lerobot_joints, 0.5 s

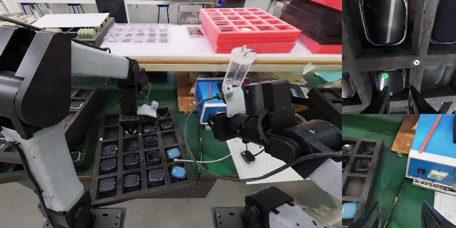R joints 19 38 31 -32 0 1, 240 -148 172, 74 25 -63, 31 -95 -1, 47. L joints -17 108 75 -64 -4 61, 298 147 58, -10 10 -99, -98 -19 8, 25. Camera -62 2 516, 69 -2 -72, -1 -100 1
{"right_j1.pos": 18.9, "right_j2.pos": 38.4, "right_j3.pos": 31.4, "right_j4.pos": -31.6, "right_j5.pos": 0.3, "right_j6.pos": 0.6, "right_grip.pos": 48, "left_j1.pos": -17.4, "left_j2.pos": 108.1, "left_j3.pos": 74.7, "left_j4.pos": -64.0, "left_j5.pos": -3.8, "left_j6.pos": 61.4, "left_grip.pos": 25}

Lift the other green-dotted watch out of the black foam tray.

{"right_j1.pos": 18.9, "right_j2.pos": 38.4, "right_j3.pos": 31.4, "right_j4.pos": -31.6, "right_j5.pos": 0.3, "right_j6.pos": 0.6, "right_grip.pos": 48, "left_j1.pos": -17.3, "left_j2.pos": 108.8, "left_j3.pos": 72.3, "left_j4.pos": -60.3, "left_j5.pos": -3.9, "left_j6.pos": 61.7, "left_grip.pos": 25}
